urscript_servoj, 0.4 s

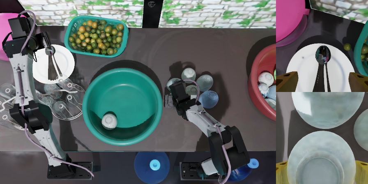R joints 22 96 50 -21 10 21, 340 -198 35, 43 0 -90, -1 -100 -1, 70. L joints 13 131 139 -60 -2 -4, 557 449 230, 59 18 -78, 31 -95 1, 62. Camera 26 -8 1084, 32 0 -95, 0 -100 0
servoj([0.3886, 1.6710, 0.8739, -0.3605, 0.1666, 0.3632]) # right
rq_move(64) # right
servoj([0.2348, 2.2791, 2.4189, -1.0480, -0.0332, -0.0706]) # left
rq_move(86) # left

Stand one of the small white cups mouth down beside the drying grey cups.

servoj([0.3798, 1.6781, 0.8409, -0.3454, 0.1777, 0.3682]) # right
rq_move(174) # right
